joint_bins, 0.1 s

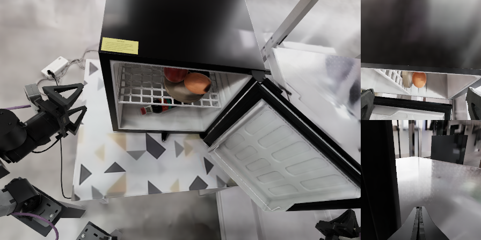R joints -63 149 147 9 -51 5, 418 -691 356, 98 -21 8, -21 -98 0, 0. L joints -15 39 48 -17 -11 -92, 284 103 375, 99 -9 -13, 13 0 99, 88. Camera 115 -163 871, 48 4 -88, 47 -85 22

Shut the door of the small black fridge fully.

129 130 132 125 129 127 0 128 128 128 128 128 128 255
